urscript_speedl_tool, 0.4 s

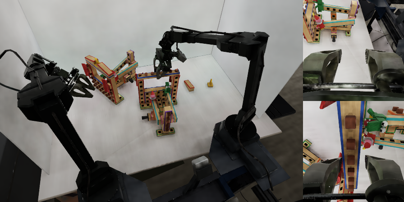R 25 603 695, -26 96 -4, 18 1 -98, 43. L -249 515 489, 78 62 -9, 7 -24 -97, 44. Camera 828, -1 76 65, 100 1 0

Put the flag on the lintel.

speedl(in_tool([0.000, 0.001, -0.005, 0.00, 0.00, 0.00]), a=5) # right
rq_move(93) # right
speedl(in_tool([0.000, 0.000, 0.000, 0.00, 0.00, 0.00]), a=5) # left
rq_move(89) # left
